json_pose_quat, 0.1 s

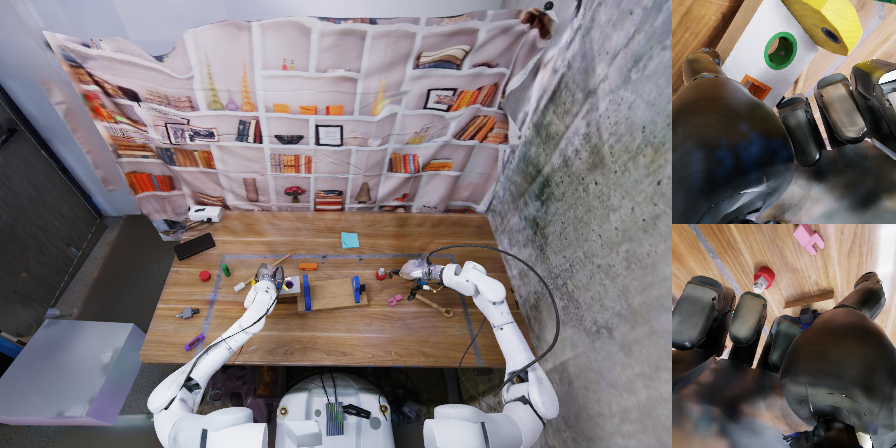R 513 -242 187, -17 30 -94, -87 -50 0, 90, tips 31 -116 241, 30 -226 240, 36 -146 143, 59 -145 137, 72 -151 119. L 563 248 97, -2 26 -96, 99 14 1, 67, tips -51 137 227, -53 221 224, -21 159 126, 2 160 127, 18 171 111. Camera -65 37 1289, 62 -3 -78, -2 -100 2
{"right": {"position": [0.513, -0.242, 0.187], "rotation": [0.089, -0.853, 0.492, 0.151], "gripper": 0.090, "thumb": [0.031, -0.116, 0.241], "index": [0.030, -0.226, 0.240], "middle": [0.036, -0.146, 0.143], "ring": [0.059, -0.145, 0.137], "little": [0.072, -0.151, 0.119]}, "left": {"position": [0.563, 0.248, 0.097], "rotation": [0.096, -0.651, -0.748, -0.092], "gripper": 0.067, "thumb": [-0.051, 0.137, 0.227], "index": [-0.053, 0.221, 0.224], "middle": [-0.021, 0.159, 0.126], "ring": [0.002, 0.160, 0.127], "little": [0.018, 0.171, 0.111]}}

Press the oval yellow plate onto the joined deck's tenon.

{"right": {"position": [0.514, -0.242, 0.188], "gripper": 0.092, "thumb": [0.032, -0.116, 0.242], "index": [0.031, -0.225, 0.240]}, "left": {"position": [0.568, 0.246, 0.093], "rotation": [0.116, -0.654, -0.739, -0.110], "gripper": 0.024}}
